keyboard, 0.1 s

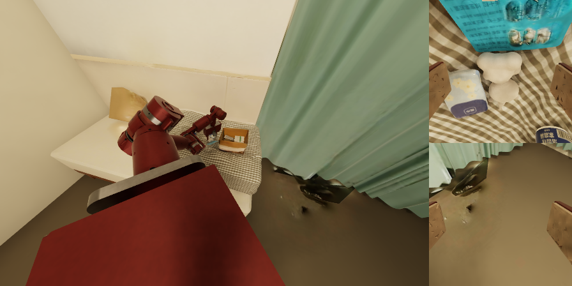R 711 639 -156, 70 60 38, 48 0 -88, 74. L -8 725 746, -5 99 9, -84 1 -54, 74. Base. Head 63 45. Camera 794, 2 73 68, 100 -2 0

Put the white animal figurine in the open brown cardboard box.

L> x2
